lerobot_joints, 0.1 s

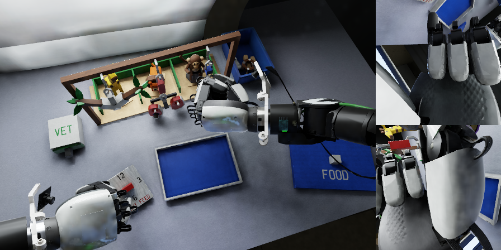R joints -41 -69 73 -52 40 -112, 519 -83 122, 86 9 -50, 11 -99 0, 12, tips 23 91 78, 27 57 84, 23 74 8, 41 72 -2, 58 70 -13. L joints 61 -41 51 61 -51 58, 305 192 73, -6 -2 -100, 6 -100 1, 91, tips 30 -133 70, 33 -17 82, 15 -76 6, 30 -74 -6, 46 -72 -18. Camera 225 27 636, 36 -7 -93, -20 -98 0
{"right_j1.pos": -41.3, "right_j2.pos": -68.7, "right_j3.pos": 72.6, "right_j4.pos": -52.1, "right_j5.pos": 40.0, "right_j6.pos": -112.4, "right_grip.pos": 12, "right_thumb_x.pos": 23.3, "right_thumb_y.pos": 91.4, "right_thumb_z.pos": 78.1, "right_index_x.pos": 27.2, "right_index_y.pos": 56.5, "right_index_z.pos": 83.6, "right_middle_x.pos": 23.2, "right_middle_y.pos": 74.4, "right_middle_z.pos": 8.0, "right_ring_x.pos": 40.5, "right_ring_y.pos": 72.0, "right_ring_z.pos": -2.3, "right_little_x.pos": 57.7, "right_little_y.pos": 69.6, "right_little_z.pos": -13.1, "left_j1.pos": 61.1, "left_j2.pos": -41.3, "left_j3.pos": 50.9, "left_j4.pos": 61.3, "left_j5.pos": -51.4, "left_j6.pos": 58.1, "left_grip.pos": 93, "left_thumb_x.pos": 30.4, "left_thumb_y.pos": -132.9, "left_thumb_z.pos": 70.1, "left_index_x.pos": 33.5, "left_index_y.pos": -17.0, "left_index_z.pos": 81.8, "left_middle_x.pos": 14.9, "left_middle_y.pos": -75.9, "left_middle_z.pos": 5.7, "left_ring_x.pos": 30.2, "left_ring_y.pos": -74.2, "left_ring_z.pos": -5.5, "left_little_x.pos": 45.6, "left_little_y.pos": -72.4, "left_little_z.pos": -17.9}

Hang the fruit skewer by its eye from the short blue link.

{"right_j1.pos": -41.4, "right_j2.pos": -70.1, "right_j3.pos": 74.6, "right_j4.pos": -52.4, "right_j5.pos": 40.5, "right_j6.pos": -111.9, "right_grip.pos": 0, "right_thumb_x.pos": 23.3, "right_thumb_y.pos": 91.6, "right_thumb_z.pos": 78.1, "right_index_x.pos": 27.2, "right_index_y.pos": 56.4, "right_index_z.pos": 83.7, "right_middle_x.pos": 23.2, "right_middle_y.pos": 74.4, "right_middle_z.pos": 8.0, "right_ring_x.pos": 40.5, "right_ring_y.pos": 72.0, "right_ring_z.pos": -2.3, "right_little_x.pos": 57.7, "right_little_y.pos": 69.6, "right_little_z.pos": -13.0, "left_j1.pos": 61.1, "left_j2.pos": -41.3, "left_j3.pos": 50.9, "left_j4.pos": 61.3, "left_j5.pos": -51.4, "left_j6.pos": 58.1, "left_grip.pos": 98, "left_thumb_x.pos": 30.4, "left_thumb_y.pos": -132.6, "left_thumb_z.pos": 70.1, "left_index_x.pos": 33.5, "left_index_y.pos": -17.2, "left_index_z.pos": 81.8, "left_middle_x.pos": 14.9, "left_middle_y.pos": -75.9, "left_middle_z.pos": 5.7, "left_ring_x.pos": 30.1, "left_ring_y.pos": -74.2, "left_ring_z.pos": -5.6, "left_little_x.pos": 45.6, "left_little_y.pos": -72.4, "left_little_z.pos": -17.9}
